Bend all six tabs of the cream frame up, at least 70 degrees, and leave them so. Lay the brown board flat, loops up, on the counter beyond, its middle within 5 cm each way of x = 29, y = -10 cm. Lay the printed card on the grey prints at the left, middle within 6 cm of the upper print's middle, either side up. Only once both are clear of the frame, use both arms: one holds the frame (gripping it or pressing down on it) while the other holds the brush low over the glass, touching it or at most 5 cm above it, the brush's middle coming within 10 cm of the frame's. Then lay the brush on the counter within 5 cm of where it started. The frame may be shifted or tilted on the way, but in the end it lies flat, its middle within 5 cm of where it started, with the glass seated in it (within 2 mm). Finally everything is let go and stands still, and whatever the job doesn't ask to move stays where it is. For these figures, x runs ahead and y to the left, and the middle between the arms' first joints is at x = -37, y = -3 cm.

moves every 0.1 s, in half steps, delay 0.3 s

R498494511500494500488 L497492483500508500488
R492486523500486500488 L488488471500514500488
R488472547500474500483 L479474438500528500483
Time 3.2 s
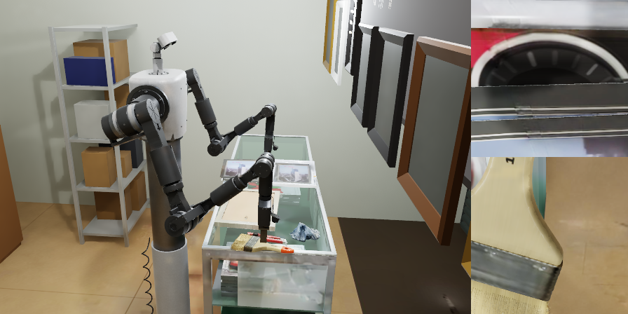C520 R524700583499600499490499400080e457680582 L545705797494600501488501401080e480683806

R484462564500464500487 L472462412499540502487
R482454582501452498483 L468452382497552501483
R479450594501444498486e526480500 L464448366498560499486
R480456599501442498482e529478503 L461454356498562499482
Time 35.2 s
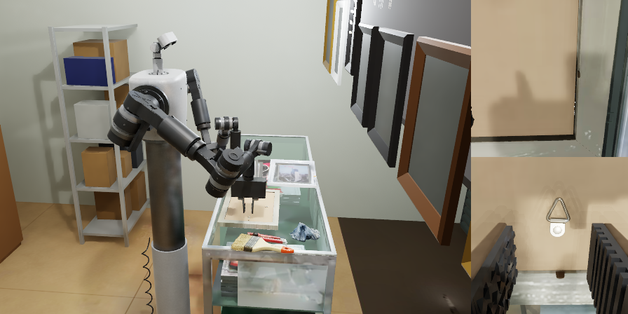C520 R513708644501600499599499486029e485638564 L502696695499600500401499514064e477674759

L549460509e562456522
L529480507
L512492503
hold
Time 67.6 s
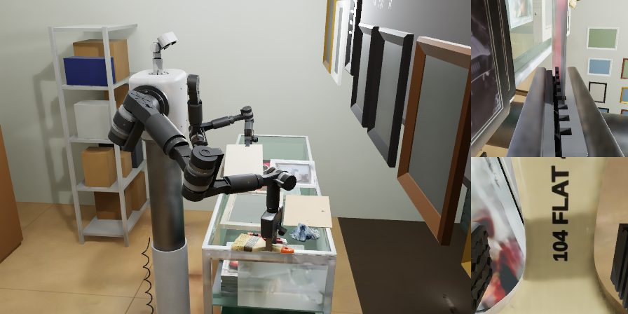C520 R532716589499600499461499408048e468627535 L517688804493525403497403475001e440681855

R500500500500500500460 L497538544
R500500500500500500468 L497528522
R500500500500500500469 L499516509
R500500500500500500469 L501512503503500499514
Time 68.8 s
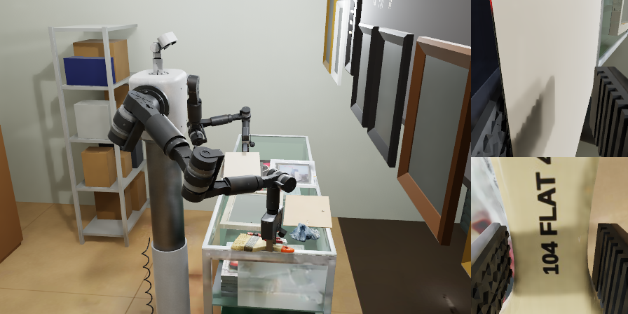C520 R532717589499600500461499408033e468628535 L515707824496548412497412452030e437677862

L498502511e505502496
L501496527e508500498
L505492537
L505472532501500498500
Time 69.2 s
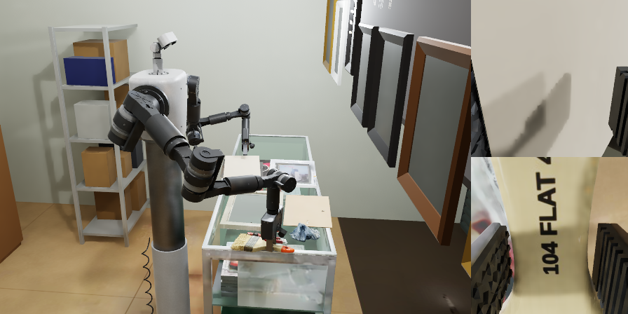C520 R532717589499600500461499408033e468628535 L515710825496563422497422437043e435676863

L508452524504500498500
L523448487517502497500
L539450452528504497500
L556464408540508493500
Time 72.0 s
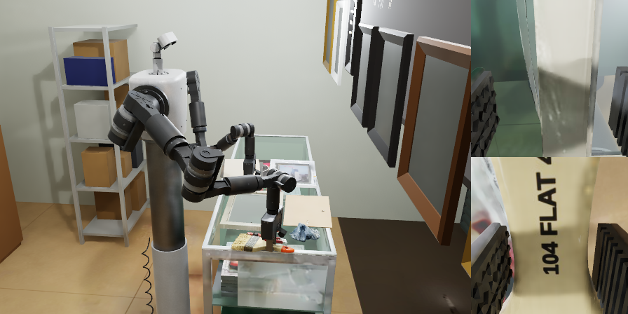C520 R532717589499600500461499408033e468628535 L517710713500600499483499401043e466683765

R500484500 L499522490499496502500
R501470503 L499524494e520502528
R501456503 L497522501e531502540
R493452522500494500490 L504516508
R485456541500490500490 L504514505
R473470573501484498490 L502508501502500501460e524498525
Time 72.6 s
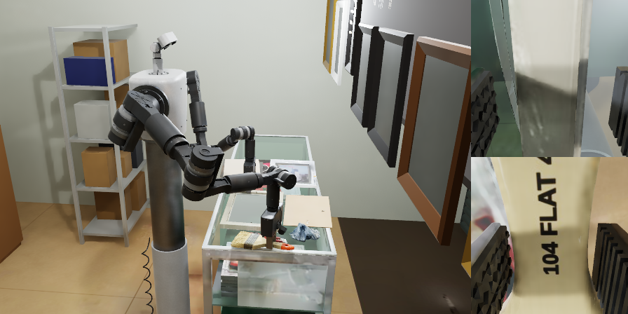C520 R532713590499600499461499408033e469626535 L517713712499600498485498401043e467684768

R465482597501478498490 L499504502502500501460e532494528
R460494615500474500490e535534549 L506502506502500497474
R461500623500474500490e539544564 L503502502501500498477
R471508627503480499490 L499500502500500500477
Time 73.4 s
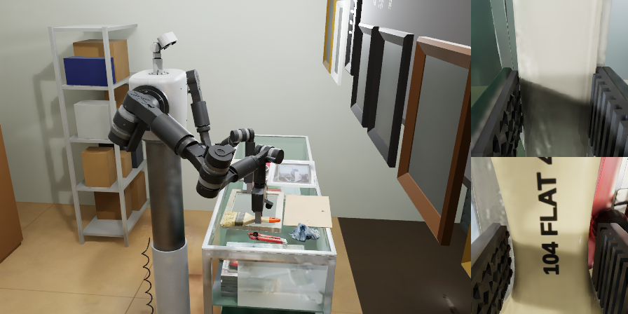C520 R521706624501600500484500401033e479631549 L517716712499600499485499401024e473683775

R510508598e522540589
R507506591
R507502584 Le519494515
R506500564 Le518494517
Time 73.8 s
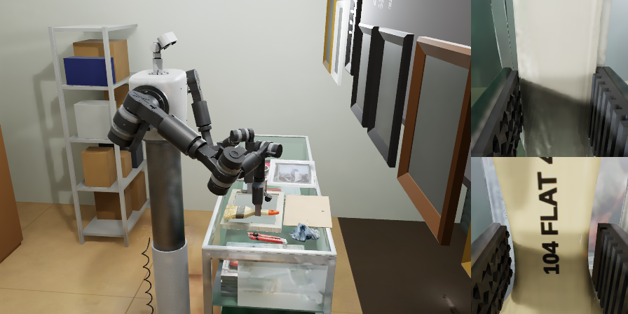C520 R523709645501600499486499401033e487637567 L517716712500600499485500401024e476682777

R503500545 L502500504
R500500507
R496498481
R494498448
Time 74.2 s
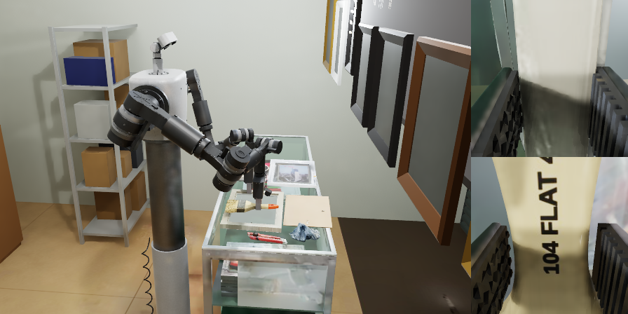C520 R524710659500600499487499401033e490640580 L517716712500600499485499401024e478682778

R492498430e474510437
R490496414e467510427
R486496412 Le511496509
R489492401 Le511496509
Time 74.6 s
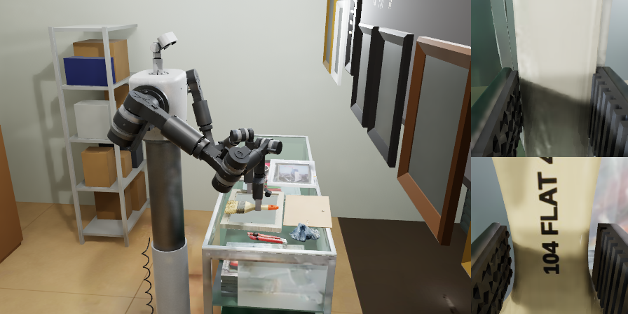C520 R523709654500600499487500401033e489640575 L517716712500600499485499401024e478682779

R490488392
R500486385500508500490
R509488378500512500490e447490417
R524492374498518499490e447494429 L501498498500500500514
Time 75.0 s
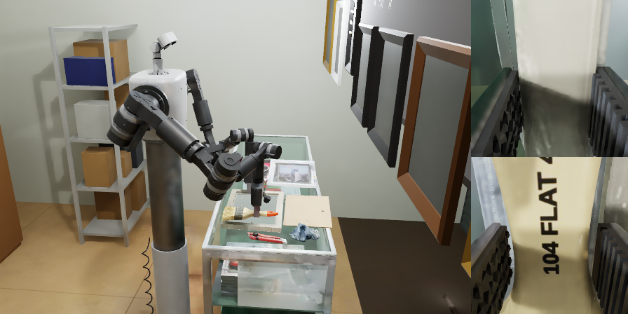C520 R521707636500600499487499401033e482640560 L517716712500600499485499401024e479681779

R534498373499524502490 L500496500
R539506384499526502490 L500492500
R539514394498526499490 L500492500500500500492
R530526422500518500490 L501486498500500500508
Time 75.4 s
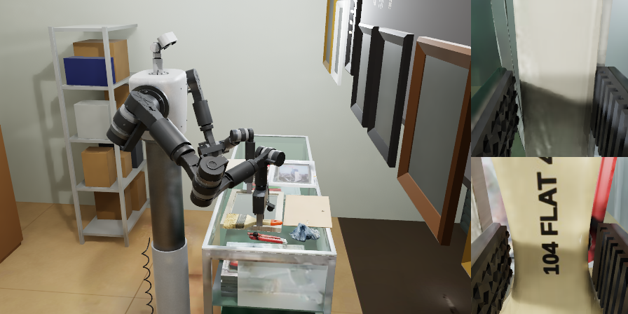C520 R524705612500600500478500402033e473637544 L517716712500600500485500401033e479681779

R520534441500512500490 L501482498500500500512
R510538466500508500490 L501476498500500500506
R504538483e489526505 L502474501
R501530496e493524507 L502454504
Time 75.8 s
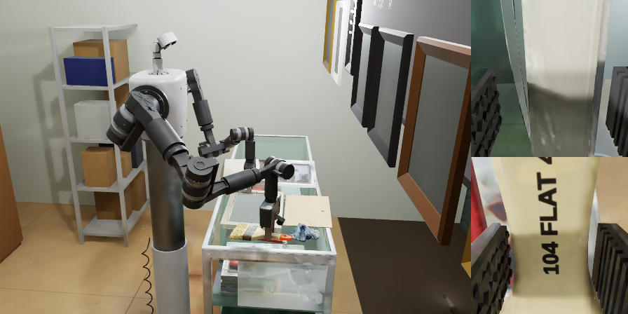C520 R531709593500600499464499407033e467635537 L517714713500600500485500401043e480681779

R497524501 L501436506
R498514499 L502428504e530476491
R500510500 L502428504e533474490
R500504500500500500517 L507444504
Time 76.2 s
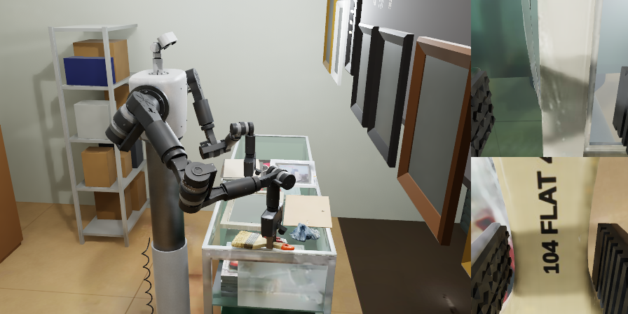C520 R532715590500600499461499408033e465638537 L517706714499600501485501401046e482679777

R499502502500500500517 L504464501
R500500500500500500512 L500484500
L501494498
R500488500 Le511496509
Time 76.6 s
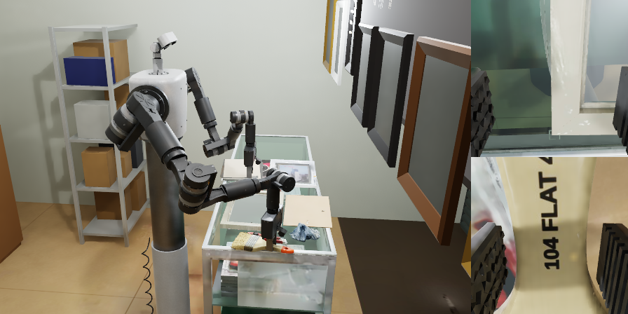C520 R532717590500600500461500408043e464639537 L517694715500600500485500401046e487675775

R500476500 Le513494513
R502450501
R501430498
R506422499
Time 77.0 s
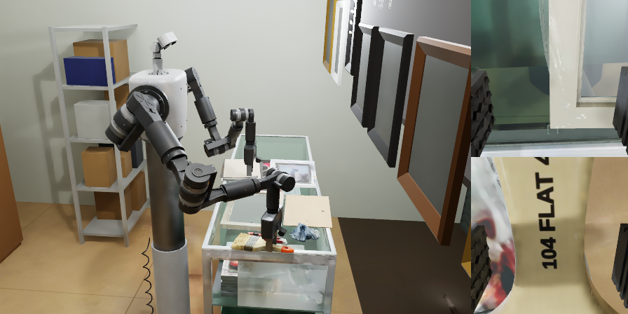C520 R532716590500600500461500408049e465639537 L517693715499600500485500401046e488674774

R504422498
R504440498e507488500 Le514494514
R506460499e505498503 Le515494517
R501484503 L502500504
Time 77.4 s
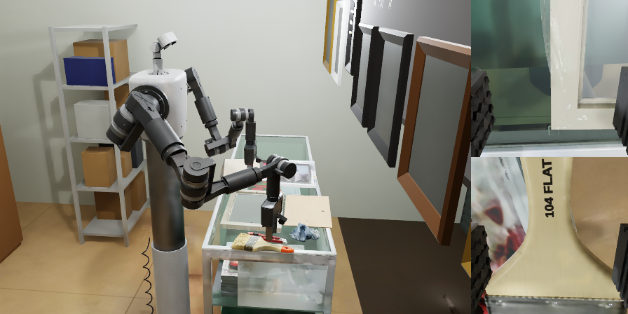C520 R532702590499600500461499408049e466634536 L517692715500600500485500401046e489673775

R500496500
hold
hold
hold
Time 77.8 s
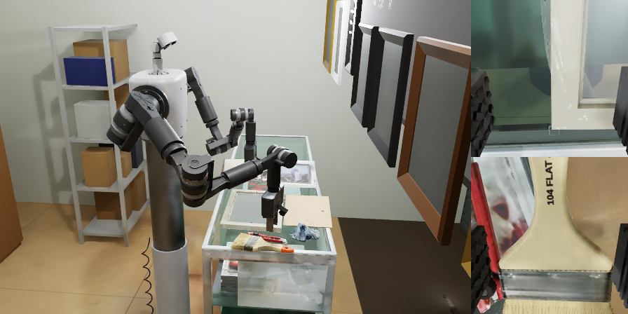C520 R532695590500600500461500408049e467632535 L517692715500600500485500401046e490672777

hold
hold
hold
hold
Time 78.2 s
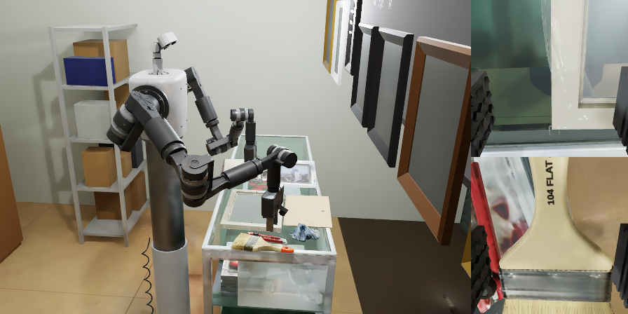C520 R532695590500600500461500408049e467632535 L517693715500600500485500401046e491672777

hold
hold
hold
hold
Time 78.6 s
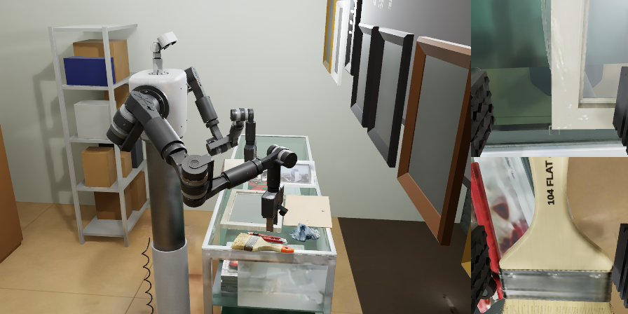C520 R532695590500600500461500408049e467632535 L517693715500600500485500401046e491672777

hold
hold
hold
hold
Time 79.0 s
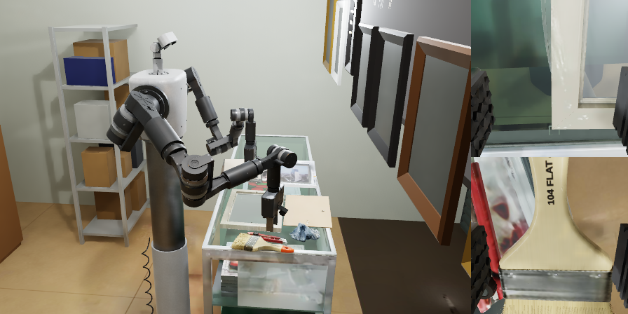C520 R532695590500600500461500408049e467632535 L517693715500600500485500401046e491672777

done
